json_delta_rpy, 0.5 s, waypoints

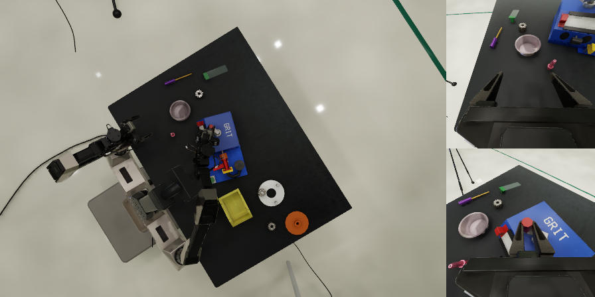R 422 154 155, 66 62 -43, 69 -73 0, 19. L 145 341 132, 88 5 -47, 3 -100 -5, 101. Camera 382 -31 1459, 3 5 -100, 85 -52 0

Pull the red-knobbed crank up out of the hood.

{"right": {"position": {"x": 23.0, "y": 1.3, "z": -1.2}, "rotation": {"roll": 0.8, "pitch": -0.3, "yaw": 0.1}, "grip": 0.00}}
